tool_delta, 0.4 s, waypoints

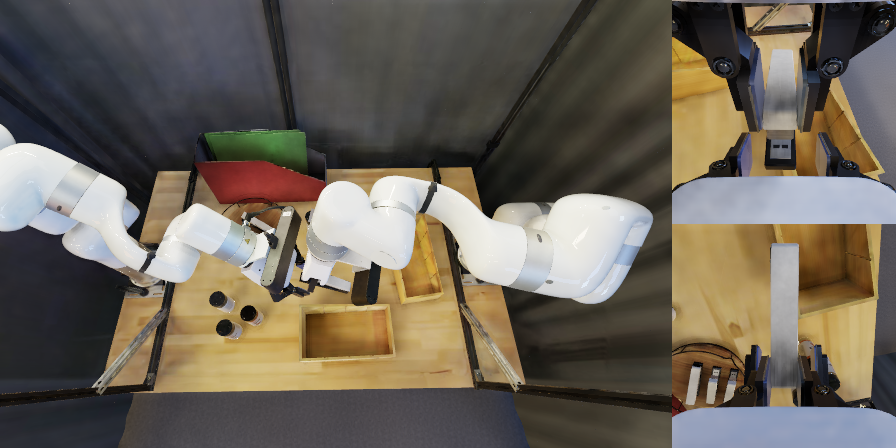R -54 671 198, -23 97 -5, -18 -9 -98, 21. L -73 726 194, 68 71 -19, -18 -9 -98, 55. Camera 1002, 0 90 43, 100 0 0

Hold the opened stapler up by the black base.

R498503500500500499479 L500500500500500500445
